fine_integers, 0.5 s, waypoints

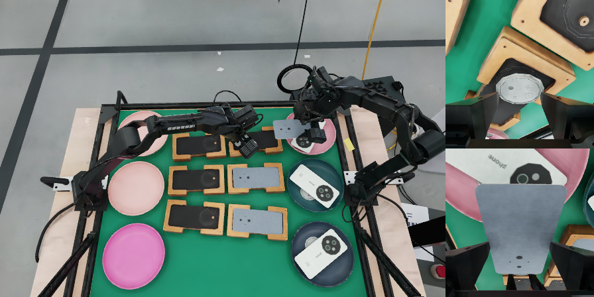R 220 -264 103, -3 42 -91, -100 -7 0, 73. L 205 -65 49, 24 -34 -91, 81 59 -1, 52. Camera -274 -6 989, 42 1 -91, -1 -100 -2
21993,-26427,10298,-20492,19194,4597,7321,20540,-6466,4877,12442,24527,-2853,5233

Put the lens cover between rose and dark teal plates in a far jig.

22022,-26418,10317,-20482,19201,4569,3247,20606,-6416,4258,12404,24530,-2842,1196
